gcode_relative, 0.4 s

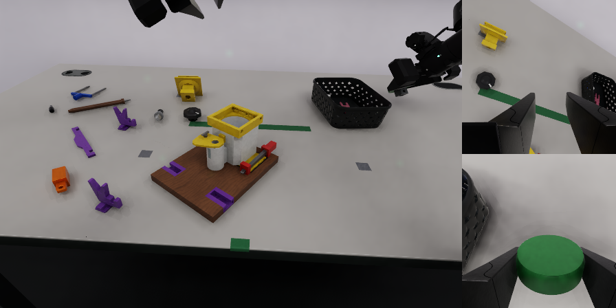R 545 -433 56, 54 24 -80, 38 -93 -2, 52. L 348 50 250, 73 -19 -66, 20 -86 47, 30. Camera -110 -2 301, 80 2 -60, 4 -100 2

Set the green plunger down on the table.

T1 G91 G1 X-20.2 Y36.2 Z37.3 A8.6 B9.1 C-7.0 S40.7
T2 G91 G1 X-11.9 Y-51.3 Z-26.1 A-0.4 B-7.6 C-11.3 S29.6
